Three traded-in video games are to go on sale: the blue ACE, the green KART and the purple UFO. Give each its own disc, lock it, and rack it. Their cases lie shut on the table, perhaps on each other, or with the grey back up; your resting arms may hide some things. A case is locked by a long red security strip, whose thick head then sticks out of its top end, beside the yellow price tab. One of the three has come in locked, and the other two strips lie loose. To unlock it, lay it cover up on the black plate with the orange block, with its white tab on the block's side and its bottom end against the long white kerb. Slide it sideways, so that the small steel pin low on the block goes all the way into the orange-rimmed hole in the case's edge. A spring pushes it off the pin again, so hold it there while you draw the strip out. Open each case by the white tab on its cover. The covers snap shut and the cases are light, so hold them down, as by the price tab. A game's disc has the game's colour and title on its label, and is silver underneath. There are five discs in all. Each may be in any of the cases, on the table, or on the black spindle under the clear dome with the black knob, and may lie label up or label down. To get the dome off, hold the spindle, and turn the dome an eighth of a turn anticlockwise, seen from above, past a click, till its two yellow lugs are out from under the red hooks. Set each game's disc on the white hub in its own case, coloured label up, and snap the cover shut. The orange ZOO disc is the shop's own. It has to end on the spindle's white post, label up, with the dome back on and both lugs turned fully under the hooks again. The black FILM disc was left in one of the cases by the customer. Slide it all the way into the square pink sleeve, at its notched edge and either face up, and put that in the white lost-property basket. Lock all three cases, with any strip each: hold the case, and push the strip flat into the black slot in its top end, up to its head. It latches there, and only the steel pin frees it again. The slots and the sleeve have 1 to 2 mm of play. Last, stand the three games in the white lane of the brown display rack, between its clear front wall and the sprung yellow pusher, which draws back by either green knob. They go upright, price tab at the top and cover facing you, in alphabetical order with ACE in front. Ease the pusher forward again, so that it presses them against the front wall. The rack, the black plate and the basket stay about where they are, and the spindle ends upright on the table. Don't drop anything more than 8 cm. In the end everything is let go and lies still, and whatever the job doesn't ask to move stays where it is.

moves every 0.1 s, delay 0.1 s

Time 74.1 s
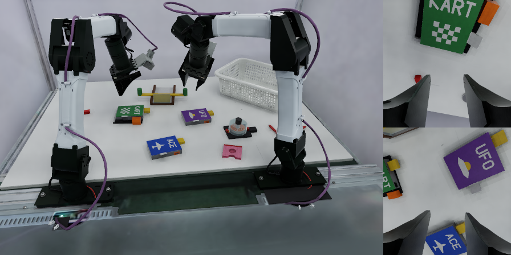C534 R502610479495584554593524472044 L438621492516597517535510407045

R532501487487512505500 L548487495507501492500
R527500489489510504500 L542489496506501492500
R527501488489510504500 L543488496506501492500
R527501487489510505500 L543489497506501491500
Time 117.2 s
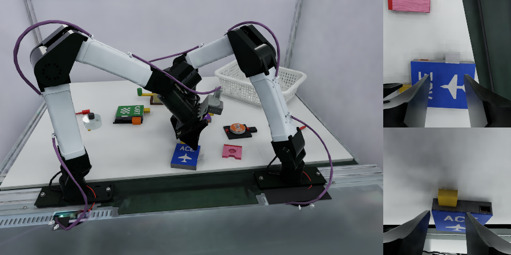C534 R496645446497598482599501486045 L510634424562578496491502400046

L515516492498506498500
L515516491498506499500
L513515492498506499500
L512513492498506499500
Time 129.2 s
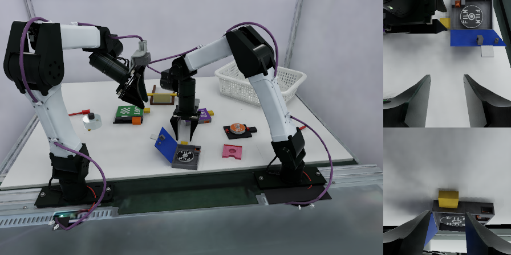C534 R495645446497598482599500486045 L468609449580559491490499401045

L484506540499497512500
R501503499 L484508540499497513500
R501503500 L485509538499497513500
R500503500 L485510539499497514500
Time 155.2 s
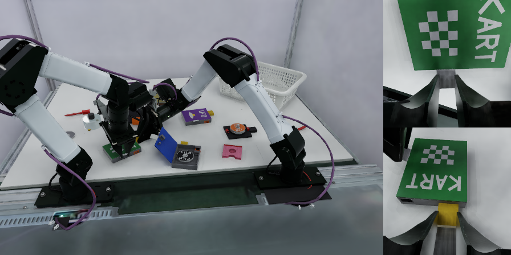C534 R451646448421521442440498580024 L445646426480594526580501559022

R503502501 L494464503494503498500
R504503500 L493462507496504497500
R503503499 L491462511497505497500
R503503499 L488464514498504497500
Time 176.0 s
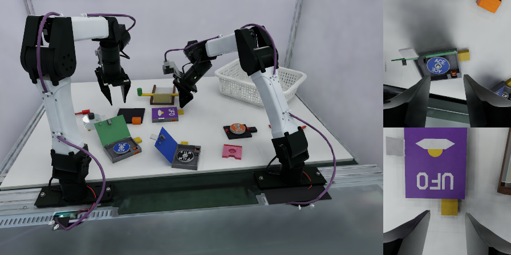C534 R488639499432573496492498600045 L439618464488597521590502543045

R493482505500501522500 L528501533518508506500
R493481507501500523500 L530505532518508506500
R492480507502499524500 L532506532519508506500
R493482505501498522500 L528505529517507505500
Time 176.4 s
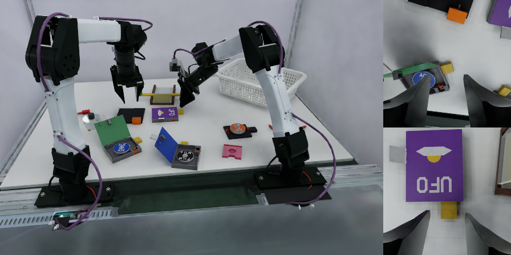C534 R488638499421562497495499600045 L448620470487593535594501533045

R495483505501497522500 L532506530518508504500
R495482505502497522500 L533506532519508503500
R496483504502497520500 L528504529518506503500
R498486503502496519500 L531508527517508503500
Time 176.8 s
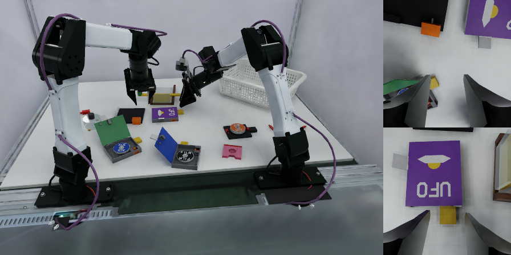C534 R488638499413548496496500600045 L458624475488588546597500525045

R498486503503495519500 L530510526517507503500
R499488502502495518500 L527509524516507502500
R500495501501495516500 L524511521514506502500
R500498501501495513500 L518509520513504502500
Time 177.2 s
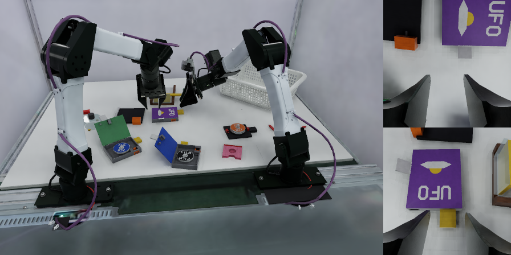C534 R489636499407536495494499600045 L466630478491584554599500517045

R500503501501495511500 L515507519512503502500
R501509499499496509500 L513506516511503502500
R502514499498496508500 L512504514510503501500
R503517498497497506500 L510501513509503501500
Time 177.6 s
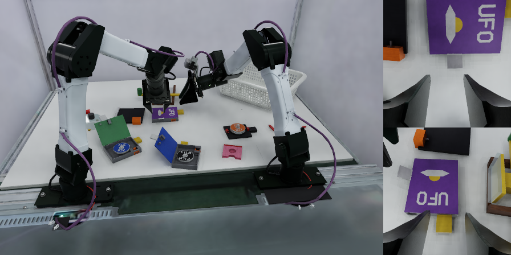C534 R488634499404527493492496600045 L470636480492581558599500514045

R503516499497497504500 L508497512508502501500
R503515499497497504500 L507497512508501501500
R503516499497497504500 L506499510507501501500
R503519499497497504500 L506502509507501502500
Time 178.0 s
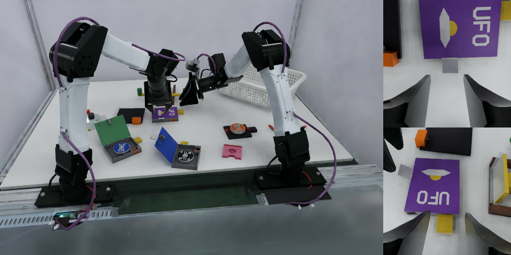C534 R488635499403524492491496599045 L471637482493580560599499512045

R504521498497498503500 L505503508506501502500
R504518498497498502500 L505500508506501502500
R504515497497498502500 L504496509506501501500
R503513498497498502500 L504494509507501501500
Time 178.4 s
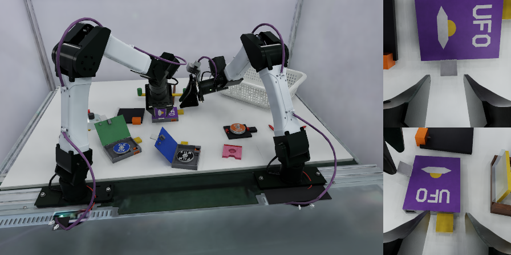C534 R488637499403523491490496599045 L472640482493580560599500512045

R503512499497498502500 L504493508506501501500
R504513499497499501500 L503493508506500501500
R504514498497499501500 L503493508506500501500
R504513499 L503493507506500501500
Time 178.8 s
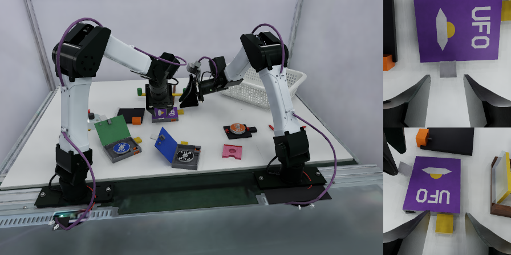C534 R488638499403521491489496599045 L472640482493579561599500512045

R502508498 L502495505504500501500
R500502499 L501497503
R499498499
R499498500
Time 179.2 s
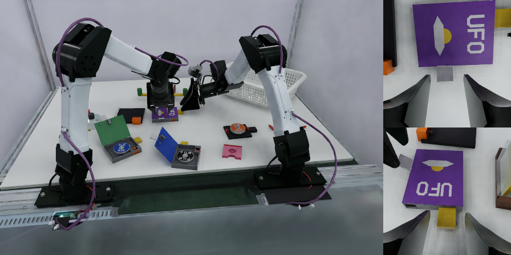C534 R489641499403521490489498599045 L473639484493576564599500511045

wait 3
R498504499 L500505500
R497508498500499500500 L499509500
R496511498 L499512500500499499500
R496512497 L498513499
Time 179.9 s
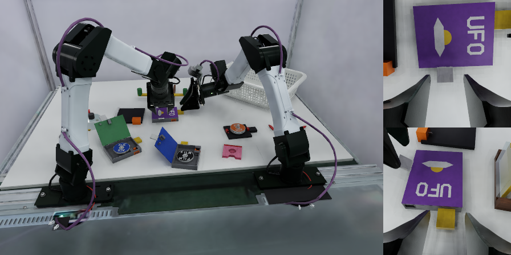C534 R489641499403520490489498599045 L473639484493576565599500511045

R497512497 L498513499
R498510498 L499511500
R498510498 L499511500
R498512498 L499512500
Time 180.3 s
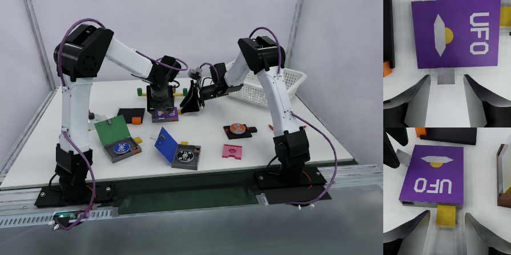C534 R489644499403520490489498599045 L473642484492576564599500511045

R498511497 L498511499499499500500
R498508498 L499508500
R498505498 L499505500
R498504499 L499504500
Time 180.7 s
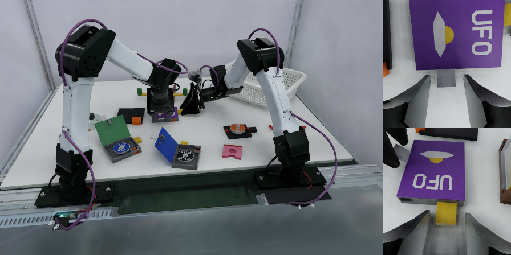C534 R489646499403520490489498599045 L472644483492576564599501511045

R498504498 L499503500
R499504498 L499503500
R499503498 L499503500
R499502499 L499503500
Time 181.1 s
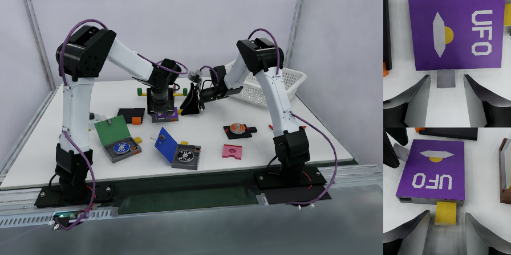C534 R489646499403520490489498599045 L472644483492576564599501511045

R499501499 L499502500
hold
hold
hold
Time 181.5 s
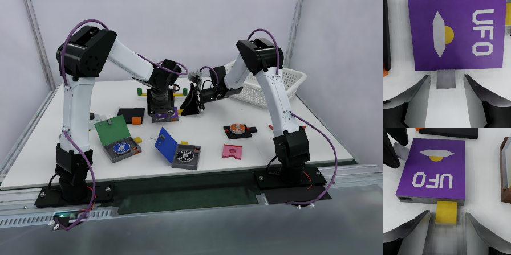C534 R489647499403520490489498599045 L472645483492577564599501512045

hold
R500500500500499499460 L499500500500500500460
R500500500500499499460 L499500500500500500460
R500500500500499499468 L499500500500500500468
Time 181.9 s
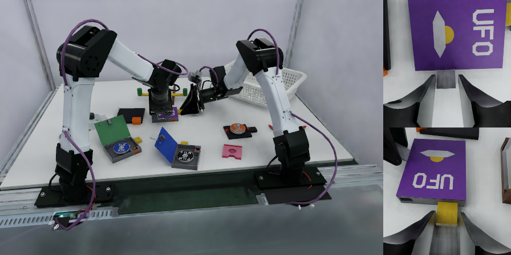C534 R489647499403520489489498599028 L472645483492577564599501512027

R500500500500500499477 L499500500500500500479
R500500500500500500477 L500499500500500500479
R500500500500500500477 L500500500500500500479
L498494498499500501505
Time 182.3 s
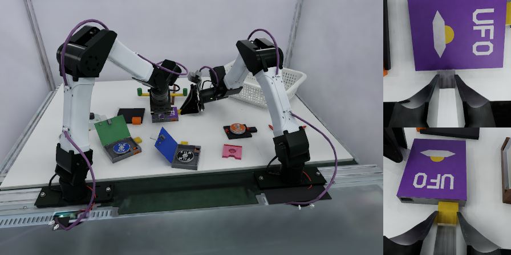C534 R489647499403521489488498599024 L472645483492577564599501512021

L496489496
L496479498
L496470500499501502500
L496461505
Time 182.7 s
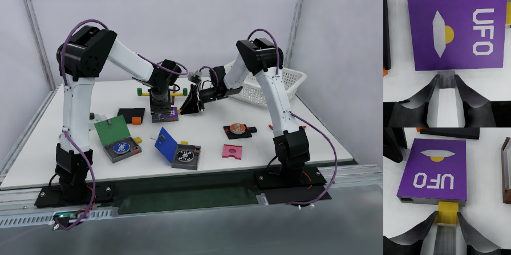C534 R489647498403521489488498599024 L472645483492577563599501512022

R501500502 L496453511502501501500
R502500503 L497449518504501500500
R501500503 L496446524506502500500
L496445530508501499500
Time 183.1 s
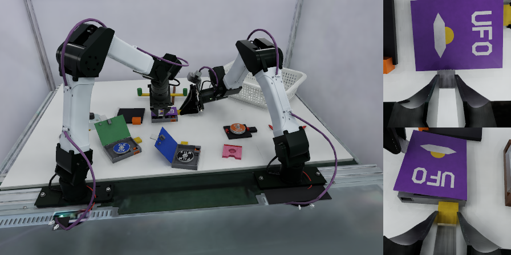C534 R488647498403520488487498599024 L472640483491580559599503512022

L496446536509501499500
L496450540510500499500
R500501498 L495455543510500499500
R500501498 L495465544509500500500
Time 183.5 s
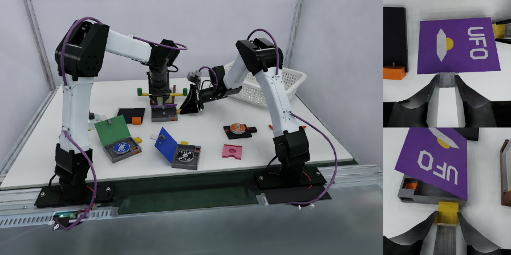C534 R488647499403521489488497599024 L471630490492579561599502511022

R500501498 L496473543508501500500
R501501497 L496477546508501500500
R500500497 L494480549509500500500
R499500495 L493484551509499500500
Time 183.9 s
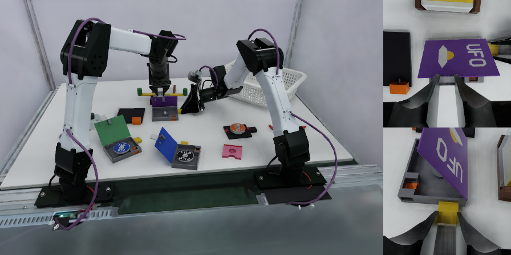C534 R489647500403522491490498600024 L471626499493577563600501510022

R498500495 L493491549509499500500
R499500495 L495494538507499500500
R499500496 L495499533506499500500
R499500496 L496502530505499500500
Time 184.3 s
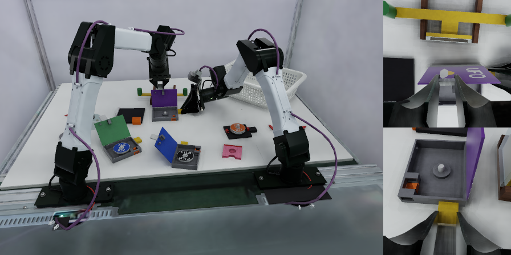C534 R489647500403521491490498600024 L470624510492574567599501511022

R499500496 L496504530505499499500
R499500496 L496504526504499499500
R499500497 L497505522503500499500
R499500497 L497506518
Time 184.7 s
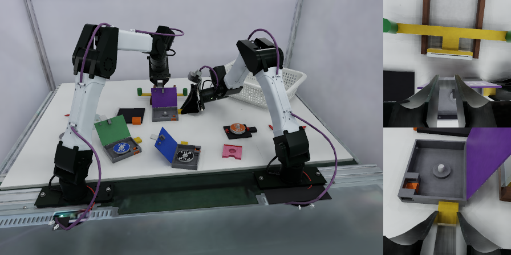C534 R489647500403521490490498599024 L469625516492572569599501511022

R499500497 L497506517
R499500498 L497507515
L498507515502500499500
L499507514
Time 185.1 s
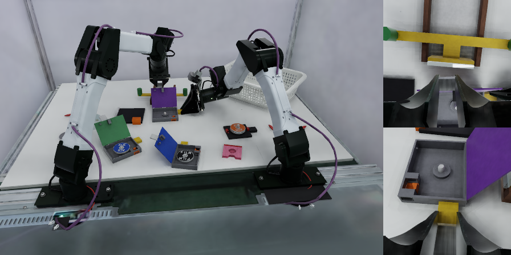C534 R489647499403521489489498599024 L469627519491572569599501512022

L500505511
L500503509
L500502507
L501501506
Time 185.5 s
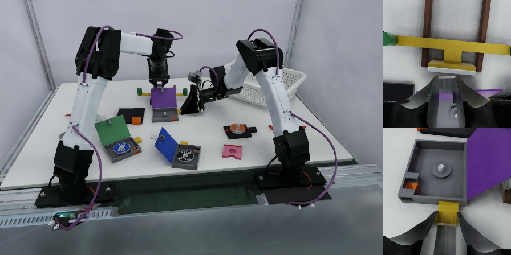C534 R489647499403521489488498599024 L468628521491571570599500512022

L501501506
L501500506
L501500505
L502499504
L502498502
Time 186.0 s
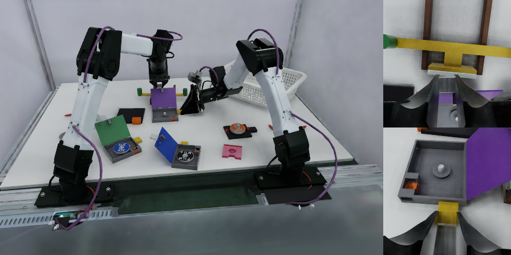C534 R489647498403520488488498599024 L468629522491571570599500512022

L502497502
L502497501
L502497501
L502497501
L502497501
L502497501
L502496501
L501496501
R500500501500500499523 L501497500501500500524
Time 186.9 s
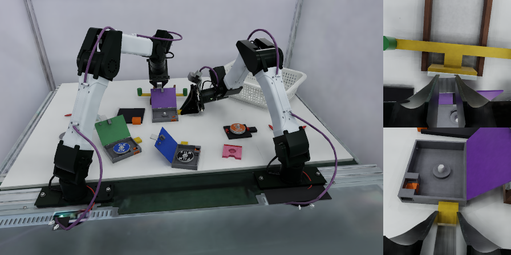C534 R489647498403520489488498599024 L468630522491571570599500512022

R500500501500500499523 L502497500501500500524
R500500501500500499521 L501497500501500500519
R501500502
R502500504 L498500498
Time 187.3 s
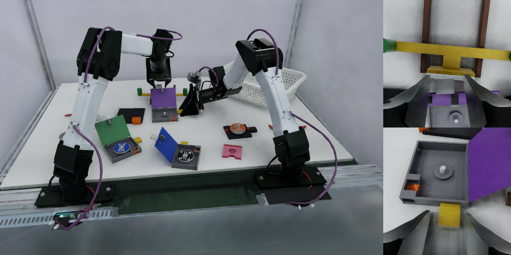C534 R489647498403520488487498599045 L468629523492570571599499512045

R502500504 L499500498
R502500504 L498500498
R502496503 L497496496498500501500
R501492502499501499500 L496491494497500502500
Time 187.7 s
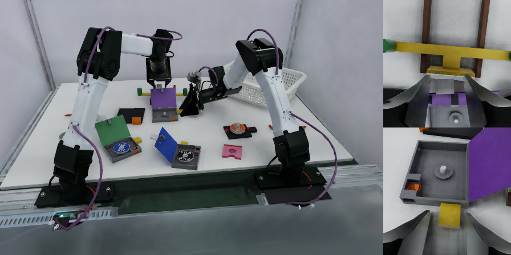C534 R489647498403521487487498599045 L468629523492570571599499512045

R501484501 L497481493496500502500
R501477501 L497473493497500501500
R506471496498502497506 L498474495498500501500
R511464493497503495506 L497481495499500500500
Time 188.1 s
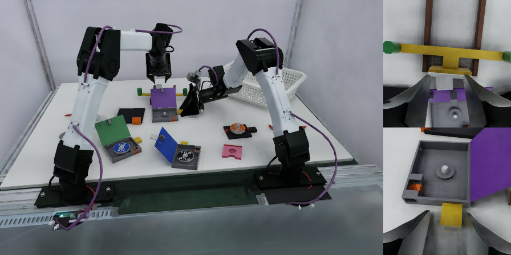C534 R489647497403522486486502599046 L469623524492570571599499512045

R512460482498504491510 L498489494
R513460472498505487506 L497493494
R511471473498505488500 L498493494
R510481468498505486506 L498493495
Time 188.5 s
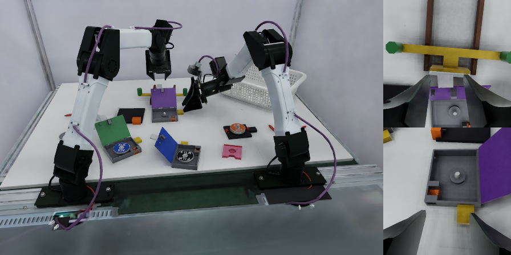C534 R492637492405529488490507599055 L469621523492570571599499512045

R509490463497505485506 L499493495
R511492458497506483500 L499493495
R510488457499506483506 L499493496
R509486459501507483506 L499492497
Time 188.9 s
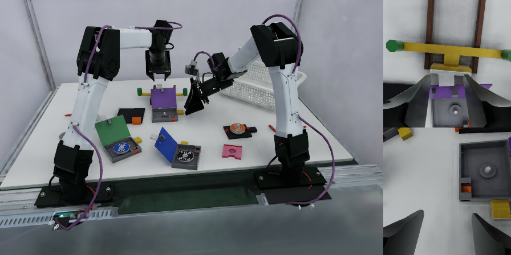C534 R494635479410542488493514599062 L468621523492571570599500511045

R508490462501508484500 L500491499
R508495461500509484506 L500492500
R508498461501510484506 L500494500
R508499463501511484500
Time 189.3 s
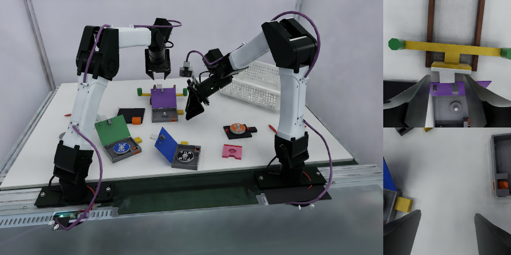C534 R495632465417555489497515599069 L468619522492571570599500511045

R507499463503511485500
R506499465505512486500 L500504500
R506501469505512487500 L500504500
R504502469506512488500 L500504500
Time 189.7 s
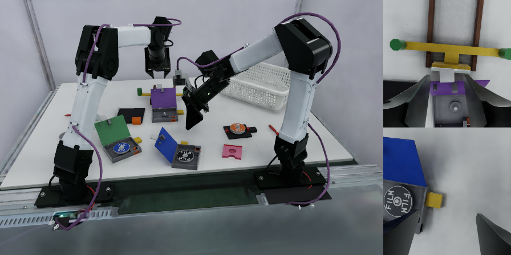C534 R496633450427568493503513599071 L468618522492570571599499511045

R502504471508512489500 L500504500
R502505473508512491500 L500504500
R500506476508510493500 L500504500
R499505482507509496500 L500504500
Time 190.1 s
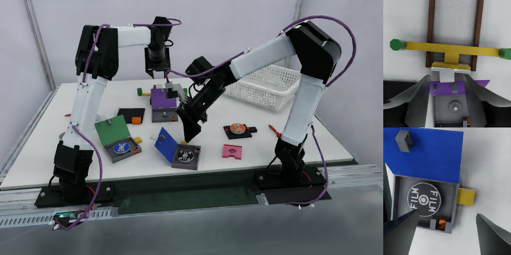C534 R495635437437577497506508599071 L468618522492570571599499511045

R497505486507508498500 L500504500
R496504490507508500500 L500504500
R494500493507507502500 L500504500
R492495499506507504500 L500504500
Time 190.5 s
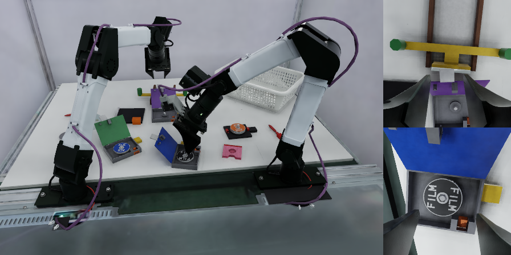C534 R497640429444583500508505600071 L468618522492570571599499511045

R490495503505506506500 L500504500
R489496505505506506500 L500503500
R489498504505505507500 L500502501
R489500503504504506500 L501502501
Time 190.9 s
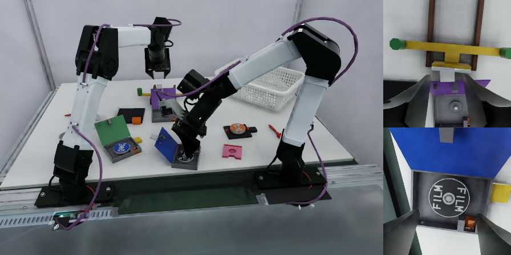C534 R496641427446584503509502600071 L468618522492571570599500511045

R489502503504504506500
R489502503504504505500
R490501504503504505500
R491500505503504505500
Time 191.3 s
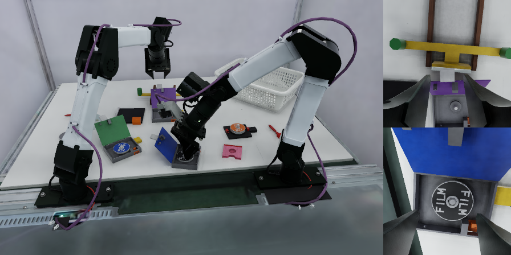C534 R496642425445584504508501600071 L468618522492571570599500511045

R491498507503504506500
R491498507503504506500
R492498507503504505500
R492498507503504505500
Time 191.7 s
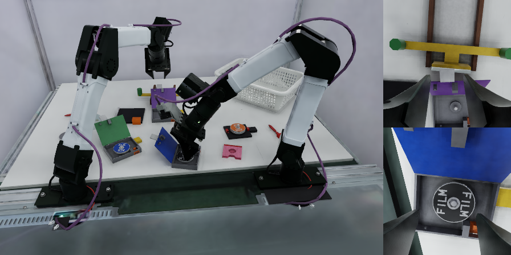C534 R495642425445583504508501600071 L468618522492571571599499511045

R493497506502504505500
R493497504502503504500
R494496503501502503500
R496496502
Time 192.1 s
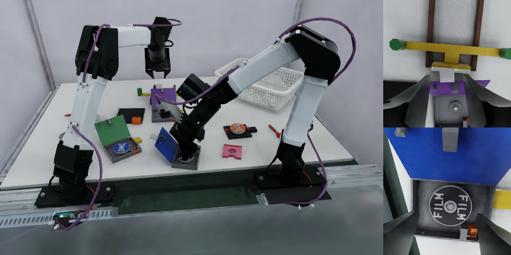C534 R494642426443582507512500599071 L468618522492570571599499511045

R498497501
R499498500
hold
hold
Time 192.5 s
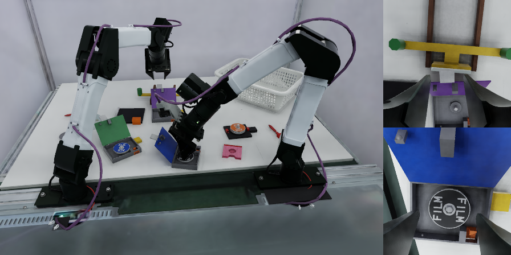C534 R493642427442581507512500599071 L468619522492571570599500511045

hold
R498503501501500501500
R497507501
R496509502
R498511501501500501500
R501513500
R502513499500500499500
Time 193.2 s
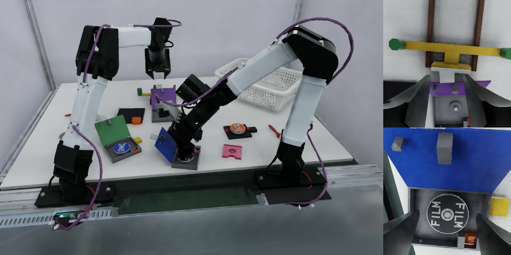C534 R492643427440580508512499599071 L468619522492571570599500511045

R502513499
R502514499
R503512499
R502509499
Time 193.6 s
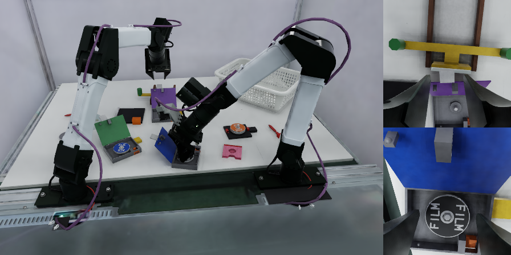C534 R492646427440580508513499599071 L468619522492571570599500511045

R501506499
R501505499
R502506499
R502506499
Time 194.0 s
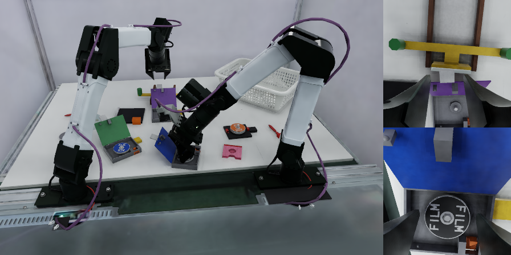C534 R492646427440580509513499599071 L468619522492571570599500511045

R503506499
R503504499
R501502499
R500500500
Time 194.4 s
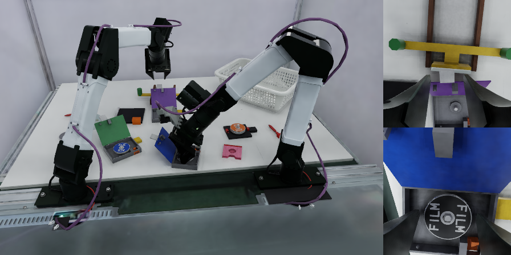C534 R493648427441580508513499599071 L468619522492571570599500511045

hold
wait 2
R500500500500500500460
R500500500500500500460
R500500500500500500460
